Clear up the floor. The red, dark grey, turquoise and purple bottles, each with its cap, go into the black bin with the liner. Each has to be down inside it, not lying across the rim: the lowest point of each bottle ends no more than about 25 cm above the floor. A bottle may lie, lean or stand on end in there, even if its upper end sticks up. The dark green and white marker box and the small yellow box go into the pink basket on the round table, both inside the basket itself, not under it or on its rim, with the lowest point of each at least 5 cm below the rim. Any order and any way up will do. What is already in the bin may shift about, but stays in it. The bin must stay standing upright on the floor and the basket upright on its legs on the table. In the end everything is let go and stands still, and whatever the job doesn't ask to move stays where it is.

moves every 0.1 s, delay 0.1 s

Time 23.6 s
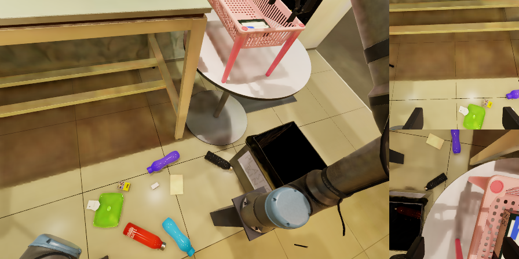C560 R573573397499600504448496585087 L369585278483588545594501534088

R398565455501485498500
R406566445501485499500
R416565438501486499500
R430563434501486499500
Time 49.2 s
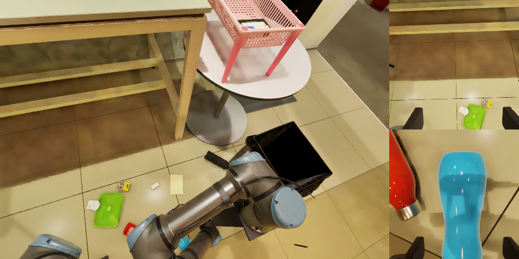C560 R522817239500598480570514570088 L369585278483588545594501534088

R506506495
R503502499
hold
hold
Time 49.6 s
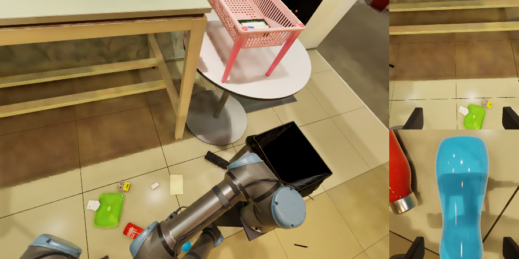C560 R524820237500598480570514570088 L369585278483588545594501534088

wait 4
R500506499
R500512498
R500517497
R500517497
R500517497
R500516496
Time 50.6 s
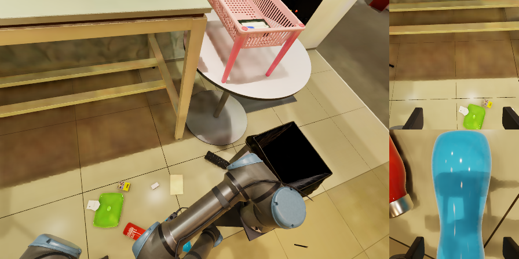C560 R524825236500598480570514570088 L369585278483588545594501534088

R500516497
R500514497
R500513498
R500512497
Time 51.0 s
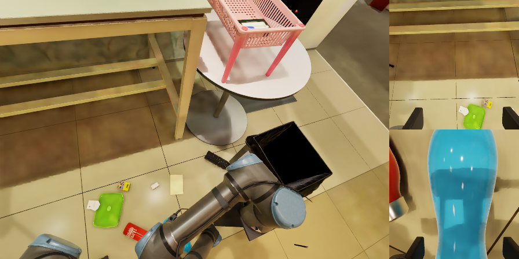C560 R524830235500598480570514570088 L369585278483588545594501534088

R500511498
R500510498
R500509499
R500508498
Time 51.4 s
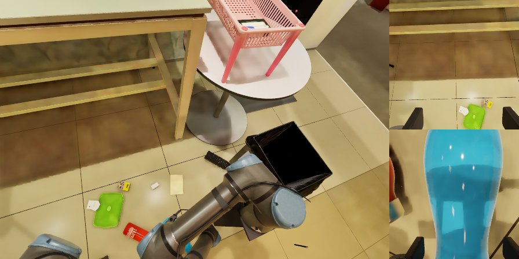C560 R525834234500598480570514570088 L369585278483588545594501534088

R500507499
R500506499
R499506499
R499506499
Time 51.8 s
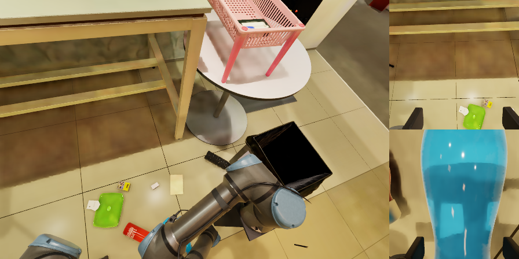C560 R525836234500598480570514570088 L369585278483588545594501534088

R500505499
R500505499
R500504499
R500504499
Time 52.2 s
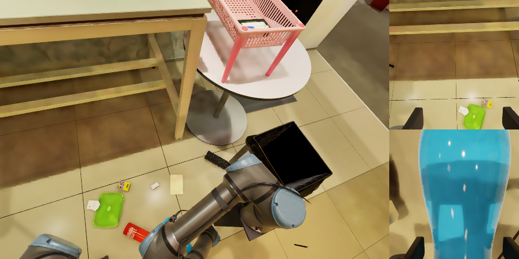C560 R524838233500598480570514570088 L369585278483588545594501534088

R500503500
R500503499
R500503499
R500503499
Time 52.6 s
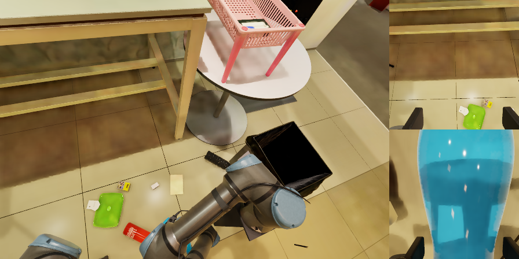C560 R524839233500598480570514570088 L369585278483588545594501534088

R500503500
R499503500
R500503500
R500501500500500500460
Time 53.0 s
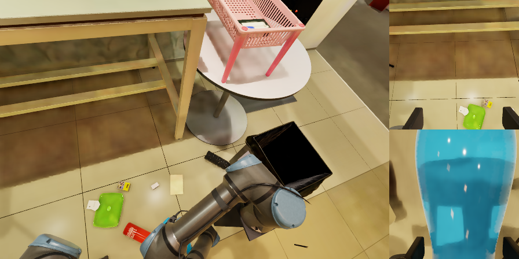C560 R524840233500598480570514570088 L369585278483588545594501534088

R500500500500500500460
R499498500500500500460
R499498499500500500463
R499498499500500500470
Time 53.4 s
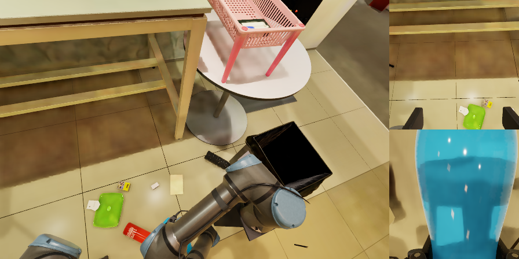C560 R525840233500598480570514570064 L369585278483588545594501534088

R499499499500500501471
R499499499500500501471
hold
hold
